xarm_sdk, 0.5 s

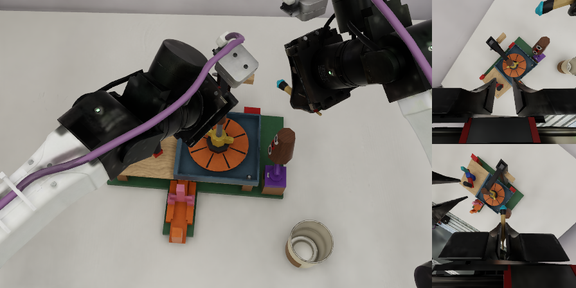R 347 -128 300, 44 37 -82, 53 -84 -10, 9. L 350 21 257, 63 -44 -64, -71 -67 -24, 39. Camera -12 22 863, 44 -4 -90, -1 -100 4
right.set_servo_cartesian([347.1, -128.5, 299.8, -173.2, -34.7, 28.5])
right.set_gripper_position(87)
left.set_servo_cartesian([349.7, 21.4, 257.4, -159.7, -47.1, -61.9])
left.set_gripper_position(369)

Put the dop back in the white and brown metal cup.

right.set_servo_cartesian([351.5, -142.3, 307.7, -160.3, -32.4, 6.1])
right.set_gripper_position(0)
left.set_servo_cartesian([359.9, -48.0, 288.4, -132.8, -52.9, -90.2])
left.set_gripper_position(367)
